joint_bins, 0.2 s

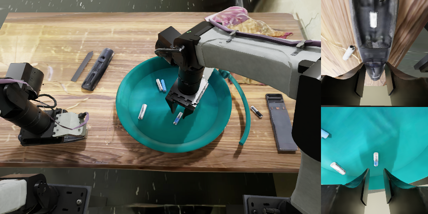R joints 42 119 91 -62 0 70, 257 -32 56, -1 -1 -100, -47 -88 1, 30. L joints 5 72 36 -53 0 88, 168 359 42, 0 0 -100, -99 -11 0, 40. Camera 7 -1 599, 43 5 -90, 5 -100 -2

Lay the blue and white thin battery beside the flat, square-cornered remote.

128 130 121 137 127 129 90 128 132 122 137 129 128 0
